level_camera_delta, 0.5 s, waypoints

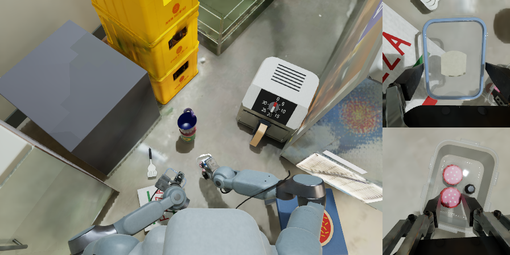R 70 1420 317, -21 93 31, 83 0 55, 34. L -98 1358 247, -8 91 40, 57 -29 77, 91. Camera 1449, -1 93 37, 100 1 0

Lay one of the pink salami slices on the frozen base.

R501488499500500500496 L500500500500500500460
